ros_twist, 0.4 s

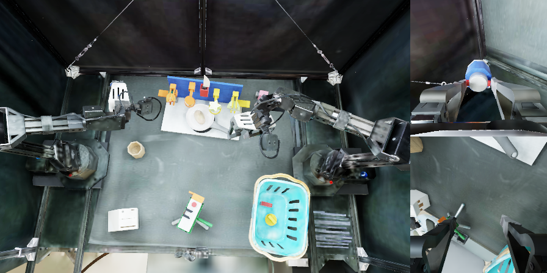R 71 -129 213, -29 40 -87, 19 -86 -47, 61. L 240 316 187, 73 31 -60, -66 14 -73, 37. Camera -192 -20 1043, 30 0 -95, 3 -100 1

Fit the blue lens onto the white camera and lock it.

right_twist: {linear: {x: -0.018, y: 0.042, z: -0.021}, angular: {x: -0.17, y: 0.74, z: -0.47}}
right_gripper: {position: 0.062}
left_twist: {linear: {x: 0.022, y: -0.120, z: 0.059}, angular: {x: 1.07, y: -0.45, z: -0.89}}
left_gripper: {position: 0.000}
